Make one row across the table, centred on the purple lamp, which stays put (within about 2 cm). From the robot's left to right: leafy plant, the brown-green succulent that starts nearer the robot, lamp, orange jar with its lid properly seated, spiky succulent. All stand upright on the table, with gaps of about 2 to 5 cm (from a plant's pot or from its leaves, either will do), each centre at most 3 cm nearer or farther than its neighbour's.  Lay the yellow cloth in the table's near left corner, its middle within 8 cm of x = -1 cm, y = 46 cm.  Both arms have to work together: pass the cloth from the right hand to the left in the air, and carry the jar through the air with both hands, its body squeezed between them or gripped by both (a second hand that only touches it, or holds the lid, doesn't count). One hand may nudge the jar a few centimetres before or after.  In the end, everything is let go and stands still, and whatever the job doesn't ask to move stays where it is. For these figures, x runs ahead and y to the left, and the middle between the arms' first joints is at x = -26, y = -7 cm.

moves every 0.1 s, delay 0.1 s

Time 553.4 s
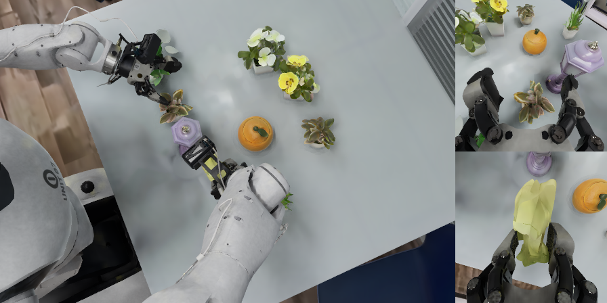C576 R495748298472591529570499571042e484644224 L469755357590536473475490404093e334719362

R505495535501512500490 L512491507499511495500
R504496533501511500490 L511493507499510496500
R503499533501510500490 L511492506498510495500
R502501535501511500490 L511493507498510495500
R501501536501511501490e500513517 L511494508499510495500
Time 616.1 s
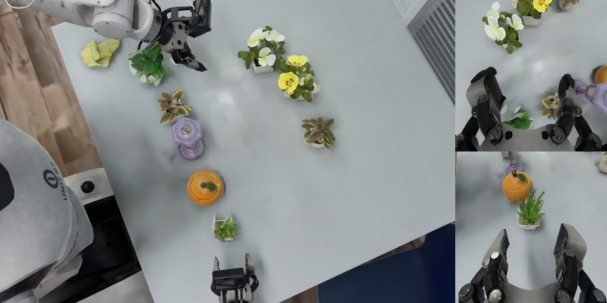C576 R502763251490542590599499512071e462689156 L489740373571571499498501400086e365693393

hold
hold
hold
hold
hold
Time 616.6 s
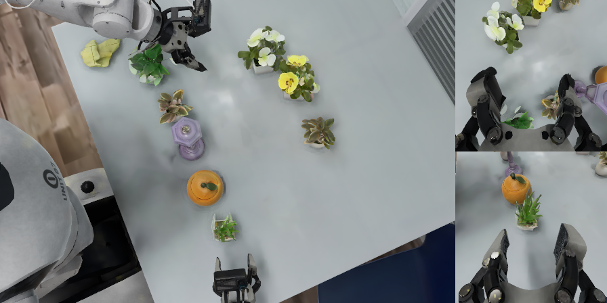C576 R503762250490542590599498512071e461689156 L489740373571571499498501400086e365693393

hold
hold
hold
hold
hold
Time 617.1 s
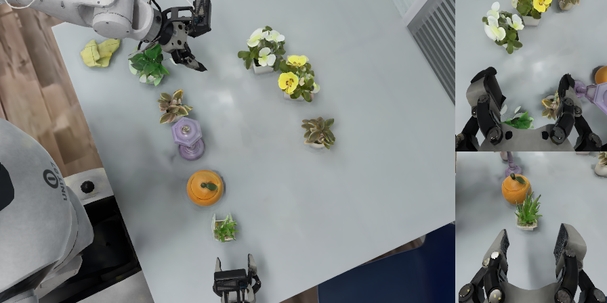C576 R503762250490542590599498512071e461689155 L489740373571571499498501400086e365693393

hold
hold
hold
hold
hold
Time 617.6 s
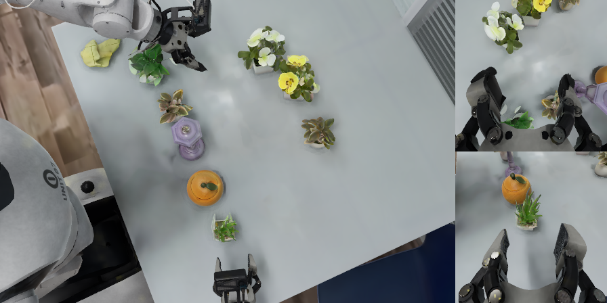C576 R503762250490542590599498512071e461689155 L489740373571571499498501400086e365693393

done
